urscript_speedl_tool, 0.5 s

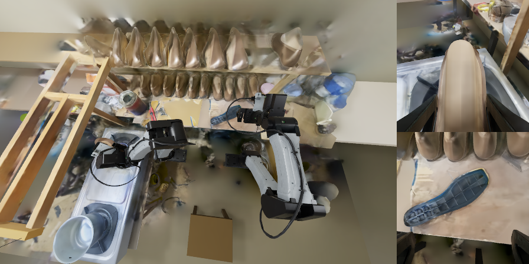R 236 542 275, -12 80 59, 99 14 1, 98. L -513 600 99, -83 42 36, 39 -3 92, 49. Camera 718, -4 95 31, 100 4 0

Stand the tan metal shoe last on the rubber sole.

speedl(in_tool([0.001, -0.001, -0.001, 0.00, 0.00, 0.00]), a=5) # right
rq_move(1) # right
speedl(in_tool([0.003, -0.001, 0.000, 0.00, 0.00, 0.01]), a=5) # left
rq_move(237) # left
